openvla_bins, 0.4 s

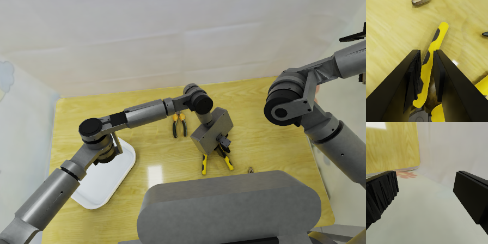R 426 -172 574, -5 -18 98, -6 -98 -18, 72. L 150 109 814, 42 65 63, -66 70 -28, 16. Camera 824, 0 -38 -93

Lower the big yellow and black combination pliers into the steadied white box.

128 128 128 128 128 128 254 125 124 116 128 129 128 0
